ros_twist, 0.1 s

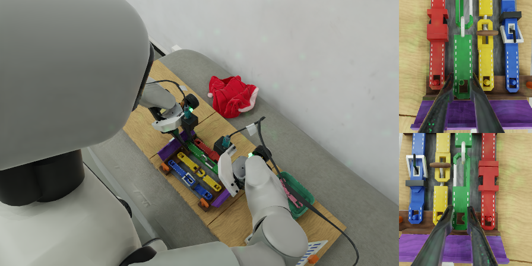R 291 -46 90, -1 61 -79, 100 0 -2, 17. L 292 71 86, 0 -62 -78, -100 -1 0, 18. Camera 22 -224 755, 40 38 -84, 69 -73 0

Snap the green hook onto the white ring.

right_twist: {linear: {x: 0.003, y: 0.000, z: -0.012}, angular: {x: 0.00, y: 0.00, z: 0.00}}
right_gripper: {position: 0.000}
left_twist: {linear: {x: -0.002, y: 0.002, z: -0.010}, angular: {x: 0.00, y: 0.00, z: 0.00}}
left_gripper: {position: 0.000}
